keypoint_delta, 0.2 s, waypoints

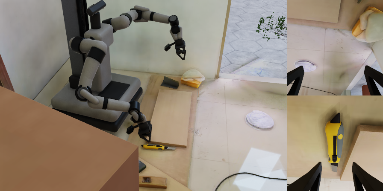R 33 1222 1335, 34 94 -2, 10 -1 99, 45. L 276 959 1901, 32 95 -1, 7 -1 100, 89. Camera 1309, 0 56 83, 100 0 0

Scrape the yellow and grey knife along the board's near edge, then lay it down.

R504511497499499494501500503 L499502499499502497497500497
